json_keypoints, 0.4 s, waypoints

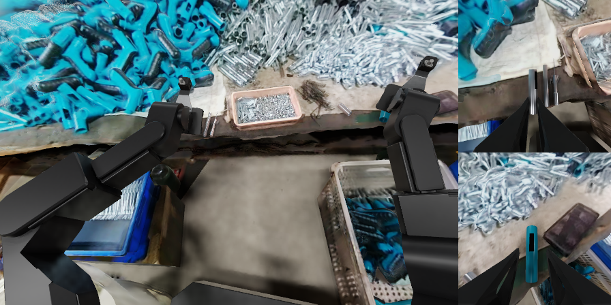R 742 -312 657, 73 -26 -64, -34 -94 0, 46. L 605 250 650, 53 0 -85, 0 -100 0, 12. Camera 243 41 1149, 48 15 -86, 17 -98 -8
{"right": {"points": [654.7, -281.0, 733.4, 753.0, -281.3, 657.0, 730.5, -343.4, 656.9]}, "left": {"points": [540.9, 250.6, 751.0, 605.0, 234.2, 649.5, 604.9, 266.7, 649.5]}}

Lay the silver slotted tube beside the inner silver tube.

{"right": {"points": [650.2, -278.1, 698.9, 748.0, -276.7, 621.6, 726.2, -340.3, 622.2]}, "left": {"points": [540.7, 250.1, 726.0, 603.8, 239.9, 623.9, 603.6, 259.9, 623.8]}}
